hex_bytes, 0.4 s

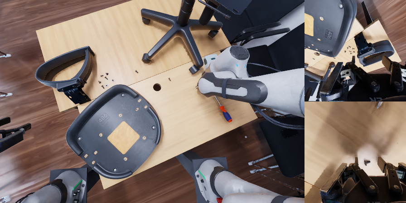R 323 726 251, 0 100 0, -53 0 -85, 53. L -434 424 3, 12 88 46, -96 -1 27, 71. Camera 742, 3 98 18, 100 -3 0

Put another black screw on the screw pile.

7BF7F2812800800800DAD800800800800800800336
